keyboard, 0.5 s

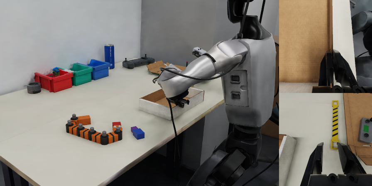R 258 400 1341, -63 65 42, 57 1 82, 28. L 164 440 1034, 43 76 49, 77 -2 -64, 3. Camera 478, 0 35 94, 100 0 0

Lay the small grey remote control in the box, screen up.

R> d21 f8 w53 k1 e9 l1 z3 L> d1 r1 s1 z28
